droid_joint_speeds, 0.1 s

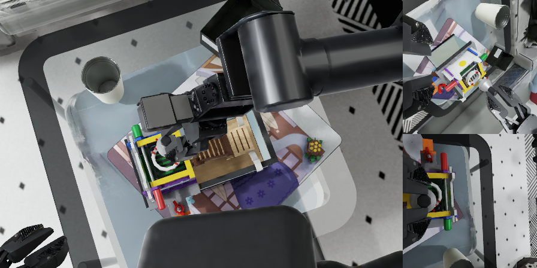R joints -71 -40 74 -128 -68 72 8, 323 14 269, 3 48 -88, 100 -6 0, 20. L joints 112 66 66 -130 71 2 -35, 225 261 265, 35 -77 -53, -62 -61 49, 29. Camera 130 16 1174, 20 -7 -98, -33 -94 0

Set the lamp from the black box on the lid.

[-0.20, -0.01, 0.23, 0.05, -0.22, -0.19, -0.12, 1.00, 0.00, 0.00, 0.00, 0.00, 0.00, 0.00, 0.00, 0.65]
